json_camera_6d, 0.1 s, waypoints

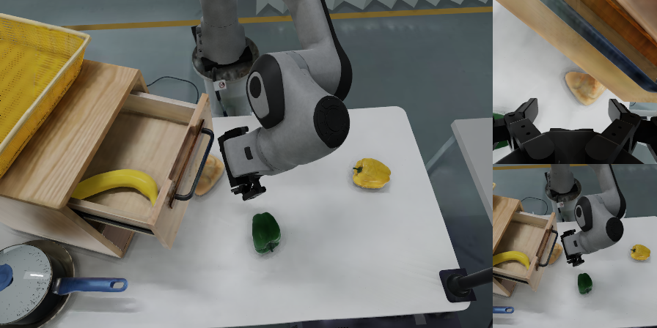R -35 12 754, -47 22 86, -27 -96 9, 85. Camera 884, -2 -48 -88
{"arm": {"position": [-0.035, 0.012, 0.754], "rotation": [-0.840, 0.188, -0.509, -0.272, -0.958, 0.094], "gripper": 0.085}}

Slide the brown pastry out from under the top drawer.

{"arm": {"position": [-0.027, 0.009, 0.774], "rotation": [-0.727, 0.477, -0.493, -0.502, -0.860, -0.090], "gripper": 0.085}}
